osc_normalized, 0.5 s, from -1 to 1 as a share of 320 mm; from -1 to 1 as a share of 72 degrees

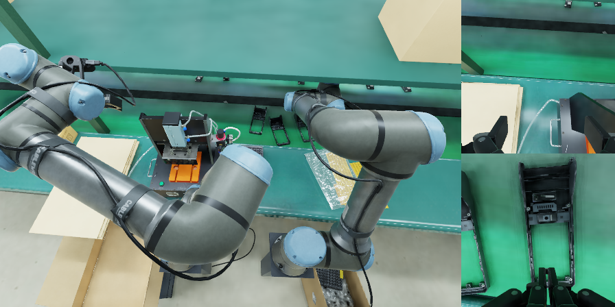R 600 -359 56, 0 0 -100, 9 -100 0, 6. L 374 442 416, 47 -1 -88, 0 -100 1, 88. Camera -126 1 953, 53 4 -85, 4 -100 -2

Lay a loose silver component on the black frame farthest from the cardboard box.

[0.151, 0.006, -0.016, 0.000, 0.000, 0.025, 1.00, 0.000, 0.000, 0.000, 0.000, 0.000, 0.000, -1.00]
